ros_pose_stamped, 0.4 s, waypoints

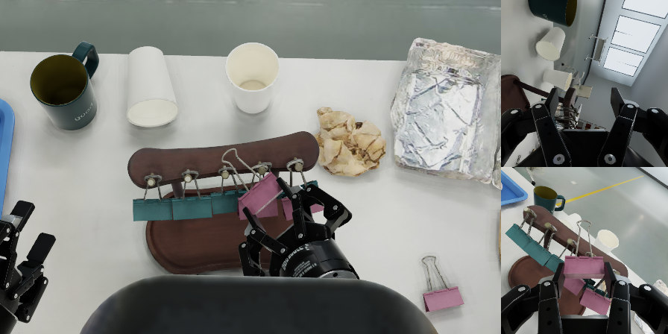R 349 -27 227, 78 39 -48, 58 -74 35, 50. L 320 249 213, 92 -31 -22, 28 16 95, 67. Camera 48 -13 1149, 35 1 -94, 2 -100 0
right_pose: {position: {x: 0.3492, y: -0.0267, z: 0.2270}, orientation: {x: -0.780, y: -0.362, z: -0.510, w: 0.015}}
right_gripper: {position: 0.0503}
left_pose: {position: {x: 0.3202, y: 0.2490, z: 0.2127}, orientation: {x: 0.576, y: 0.529, z: 0.300, w: 0.546}}
left_gripper: {position: 0.0675}

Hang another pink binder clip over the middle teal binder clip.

right_pose: {position: {x: 0.3518, y: -0.0065, z: 0.2226}, orientation: {x: -0.780, y: -0.360, z: -0.512, w: 0.017}}
right_gripper: {position: 0.0087}
left_pose: {position: {x: 0.3194, y: 0.2485, z: 0.2124}, orientation: {x: 0.576, y: 0.532, z: 0.298, w: 0.545}}
